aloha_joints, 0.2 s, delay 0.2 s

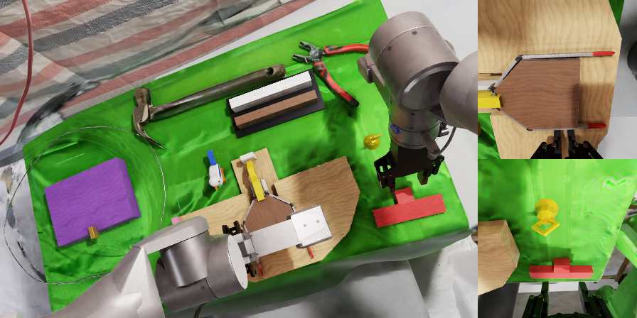R joints 33 28 -57 -55 133 68 -75, 299 -235 64, -41 3 -91, -5 -100 0, 39. L joints -53 14 113 -78 -43 57 -9, 273 44 38, -1 1 -100, -100 -3 1, 8. Camera 278 -105 713, 21 16 -96, -29 -93 -22
[-0.920, 0.244, 1.975, -1.363, -0.754, 0.988, -0.162, 0.11, 0.574, 0.485, -0.987, -0.966, 2.325, 1.182, -1.315, 0.56]

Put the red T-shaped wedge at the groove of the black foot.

[-0.976, 0.270, 2.022, -1.419, -0.833, 0.965, -0.115, 0.12, 0.574, 0.485, -0.987, -0.966, 2.325, 1.182, -1.315, 0.57]
